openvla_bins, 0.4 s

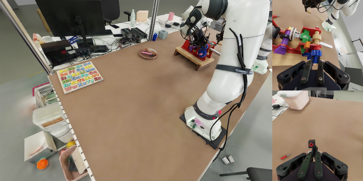R 924 -558 1257, 16 17 97, 89 41 -21, 9. L 593 -384 982, 66 57 48, 49 16 -86, 20. Camera 669, 7 -65 -76

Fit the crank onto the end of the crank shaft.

112 146 105 140 109 99 0 128 128 128 128 128 128 0
